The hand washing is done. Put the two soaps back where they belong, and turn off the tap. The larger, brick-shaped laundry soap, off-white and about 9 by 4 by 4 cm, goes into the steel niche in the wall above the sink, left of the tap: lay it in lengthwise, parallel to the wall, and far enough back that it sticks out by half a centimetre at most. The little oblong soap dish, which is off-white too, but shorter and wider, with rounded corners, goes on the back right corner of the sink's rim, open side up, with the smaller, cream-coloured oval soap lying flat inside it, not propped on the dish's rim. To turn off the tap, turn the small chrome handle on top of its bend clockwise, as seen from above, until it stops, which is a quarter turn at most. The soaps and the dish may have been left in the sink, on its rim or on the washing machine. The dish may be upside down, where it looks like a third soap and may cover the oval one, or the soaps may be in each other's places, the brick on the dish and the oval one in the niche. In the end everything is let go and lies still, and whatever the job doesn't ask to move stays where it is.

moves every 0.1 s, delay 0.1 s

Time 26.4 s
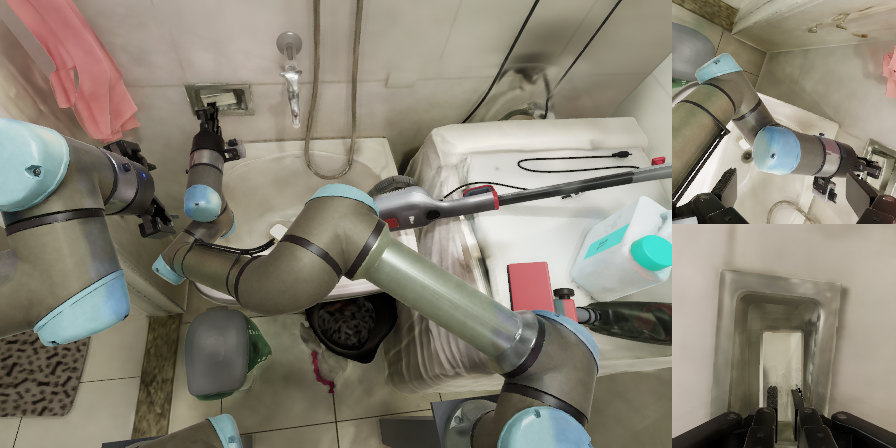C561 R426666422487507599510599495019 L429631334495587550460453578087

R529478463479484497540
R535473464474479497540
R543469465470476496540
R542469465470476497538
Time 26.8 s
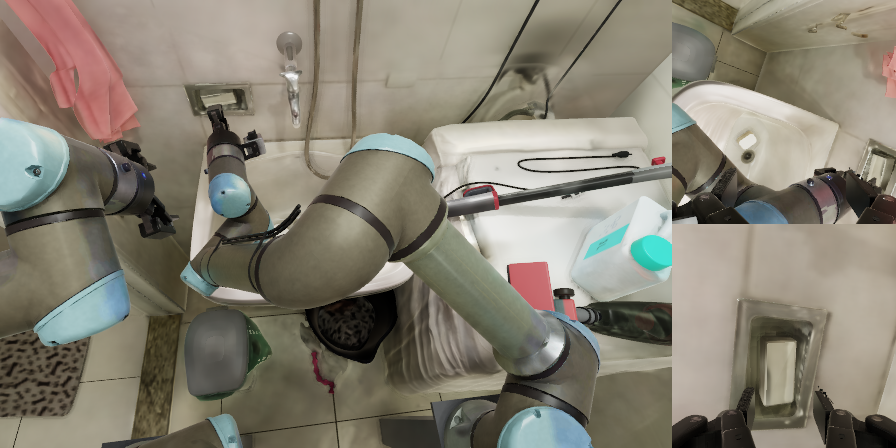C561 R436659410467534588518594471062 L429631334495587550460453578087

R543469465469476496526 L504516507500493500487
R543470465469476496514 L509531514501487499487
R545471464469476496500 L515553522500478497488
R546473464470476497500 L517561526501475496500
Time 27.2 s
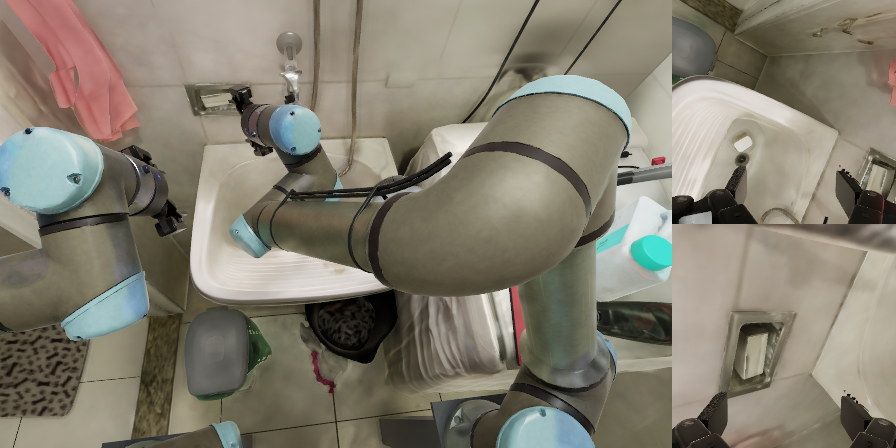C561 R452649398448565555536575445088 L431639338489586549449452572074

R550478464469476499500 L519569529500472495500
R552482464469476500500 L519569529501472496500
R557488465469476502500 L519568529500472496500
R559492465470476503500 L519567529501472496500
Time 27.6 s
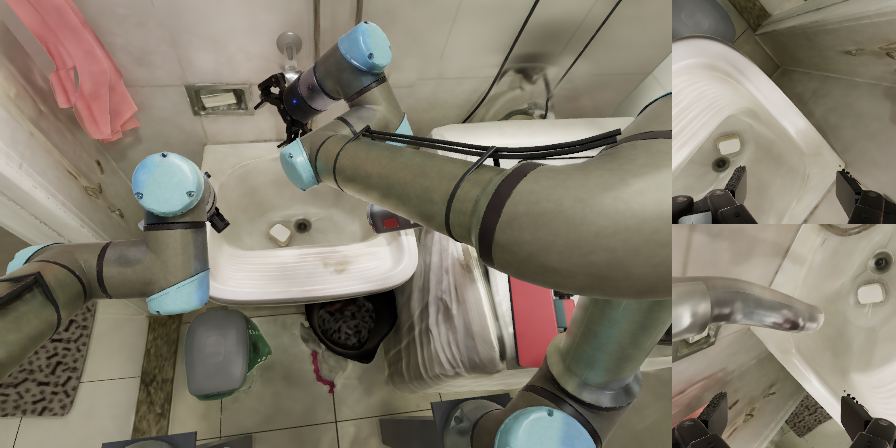C561 R471644385439579508556550434088 L438664348477587544425455549074

R563501468471478506500 L519567529501472495500
R565507469471479507500 L519568529501472495500
R566517473472481509500 L519568530500472496500
R565520475473482510500 L519568529500472496500
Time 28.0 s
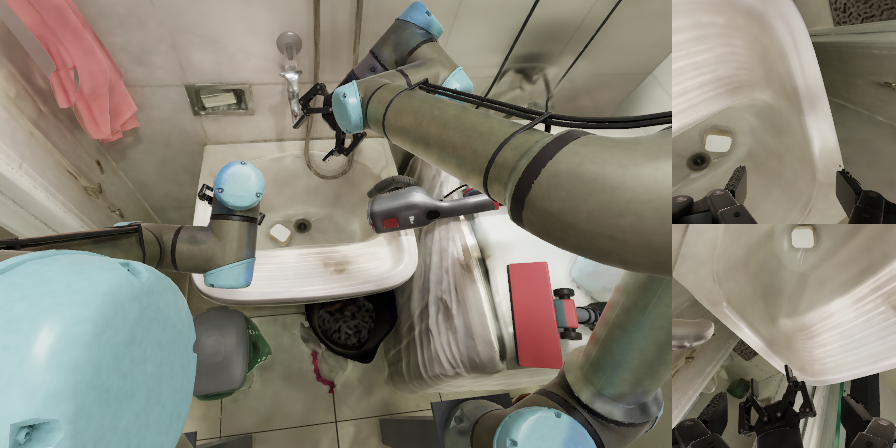C561 R494646373437568462571530436088 L444688359468588535410460519074

R564524477475484510500 L519568528500472496500
R565524477475485510500 L519568528501472496500
R556521480479487509500 L519568529501472496500
R548518483481488508500 L519568528501472496500
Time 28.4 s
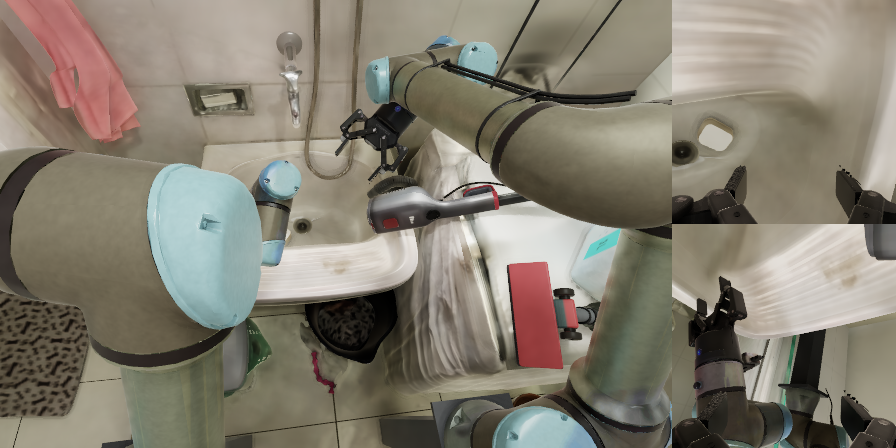C561 R517654365440544433579520443088 L451712370462590523408465486074

R526511491490493504500 L519568528500472496500
R512505497496497502500 L519568528500472496500
L519568528500472496500
L520569528501472496500
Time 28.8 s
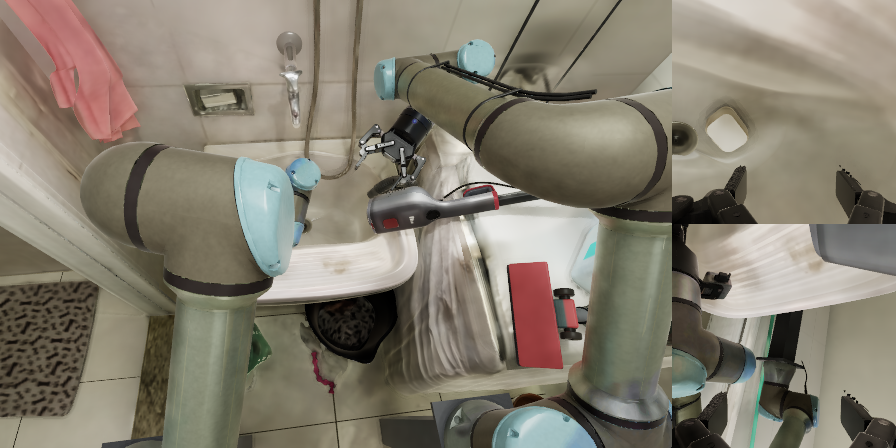C561 R524657363443535426582519446088 L458736380461591510417469454074

L520569528501472496500
L520569528501472496500
L517560523500475496500
L515551519500479497500
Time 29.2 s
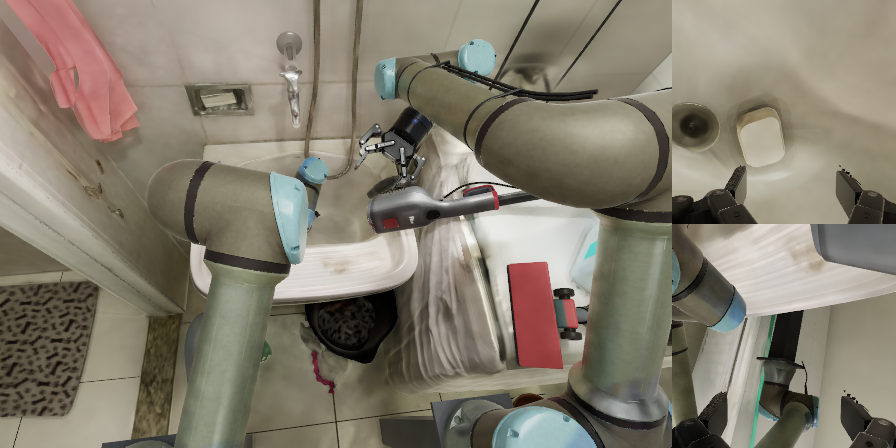C561 R524657363443535426582519446088 L465760390464593498436474428074

L509529510500488498500
L503514504500495500500
hold
hold
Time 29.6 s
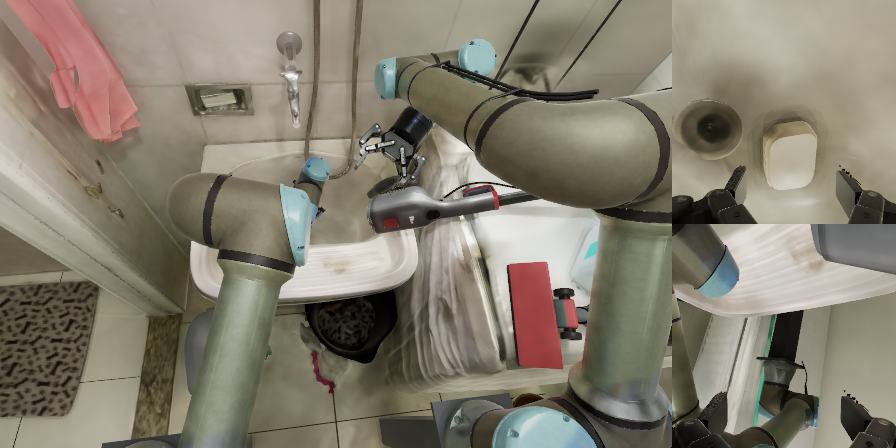C561 R524657363443535426582519446088 L466767393465594495444475421074

hold
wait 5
L497511500499496500500
L493523500498493500500
L490530499498491500500
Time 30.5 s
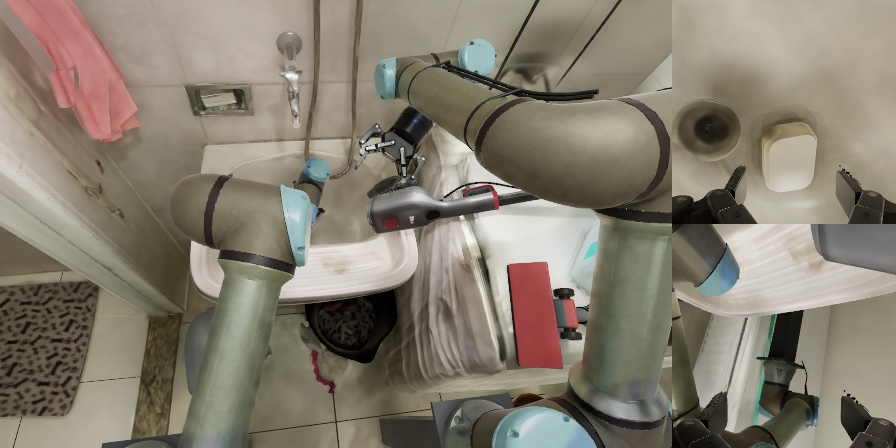C561 R524657363443535426582519446088 L466770393466594492447474420074

L490528498499493500500
L491524498499496500500
L492522498
L493516499
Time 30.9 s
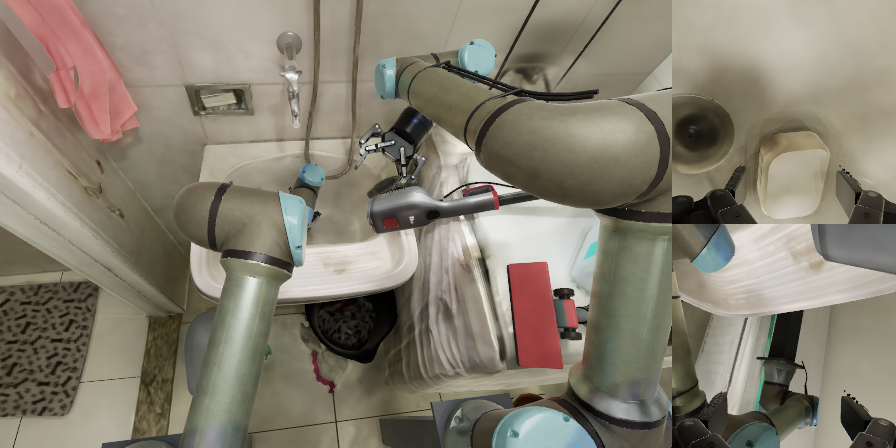C561 R524657363443535426582519446088 L463780392466593489452472417074

L495512499
L497505500500500500460
L499502500500500500460
L499499501500500500460
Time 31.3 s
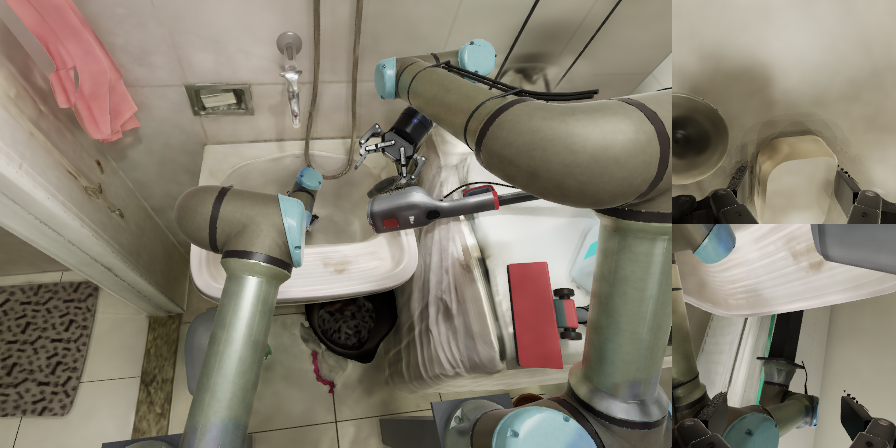C561 R524657363443535426582519446088 L462783392466593488452472417060

L499499501500500500460
L499499501501500500460
L500499500501500500460
hold
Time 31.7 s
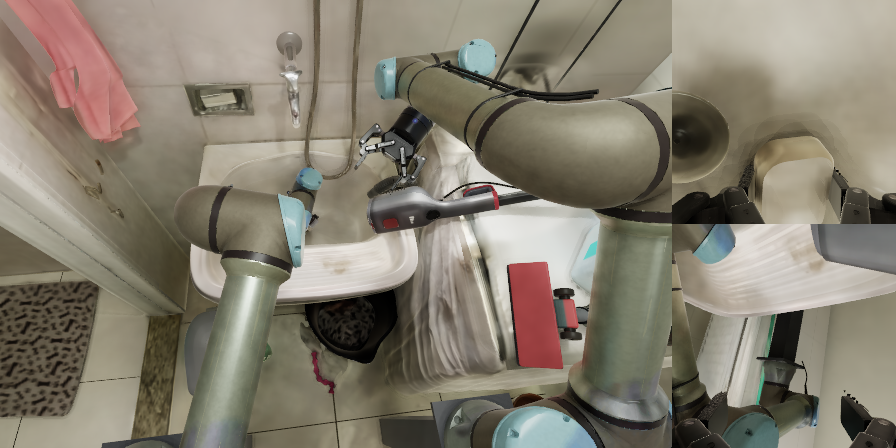C561 R524657363443535426582519446088 L462783392466593489452473417060

hold
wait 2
L500486501
L499472501
L500460500501500499490
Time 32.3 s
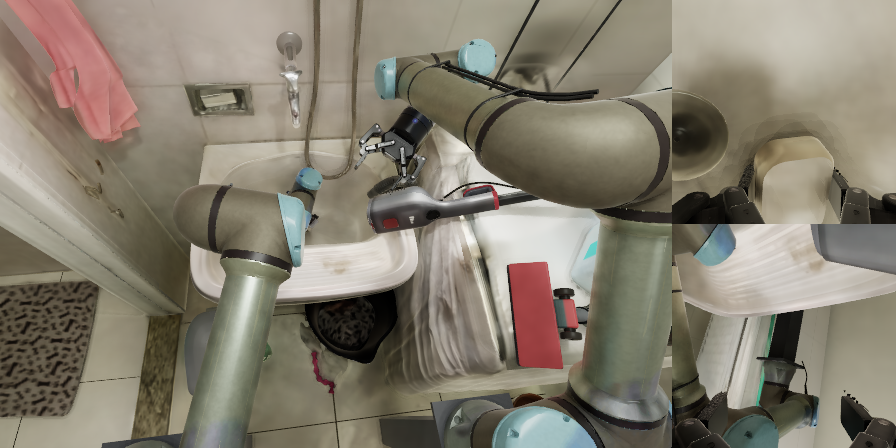C561 R524657363443535426582519446088 L462779392466593489452473417060

L501459499502501499490
L511454493509501495490
L520448487515502493490
L529442481521502489490
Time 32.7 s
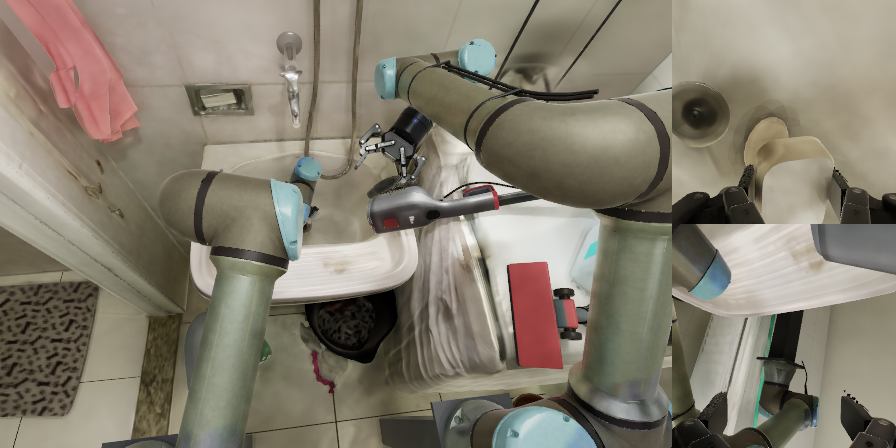C561 R524657363443535426582519446088 L465762389471596498450483415060

L531440480523502489490
L532440479525502488490
L532439478525502488490
L532439479524503488490
